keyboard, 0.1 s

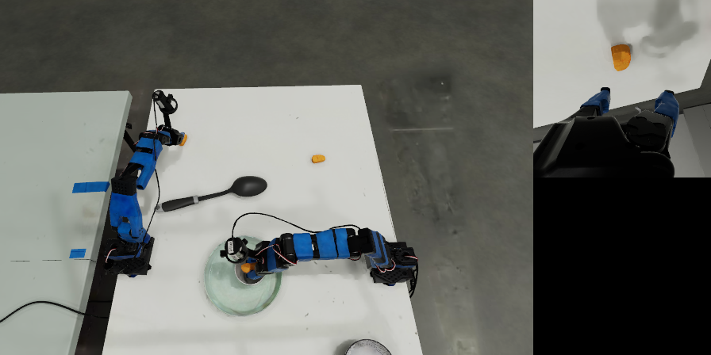R -40 750 155, -51 86 -4, -7 1 100, 23. L -283 772 571, 14 75 65, -93 -13 35, 55. Camera 844, 0 88 47, 100 1 0

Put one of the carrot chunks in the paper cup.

R> a1 f2 x23 L> x1
